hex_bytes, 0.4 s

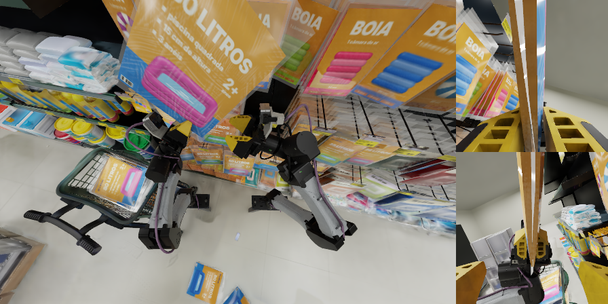R 8 336 229, -93 -28 23, 12 37 92, 85. L -112 324 245, 66 -72 22, -9 -37 -93, 16. Camera 1731, -1 90 43, 100 1 0

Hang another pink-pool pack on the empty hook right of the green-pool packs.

80080080080080080017A8047F7800800800800FFF
